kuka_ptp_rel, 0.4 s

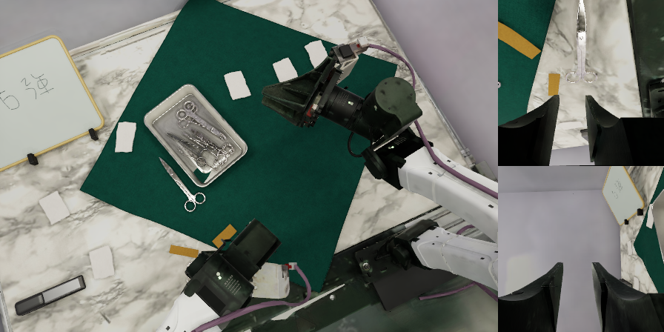R joints 8 77 33 43 -29 90, 367 -140 249, 80 60 -2, -2 -1 -100, 34. L joints -66 92 66 -64 0 48, 130 88 85, -1 1 -100, -92 39 1, 32. Camera 155 -2 774, 21 -9 -97, -40 -91 0

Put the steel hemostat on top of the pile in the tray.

R: GRIP(34.4)
L: PTP_REL {A1 -0.85, A2 0.09, A3 -2.36, A4 2.43, A5 0.01, A6 -0.90}
L: GRIP(33.2)
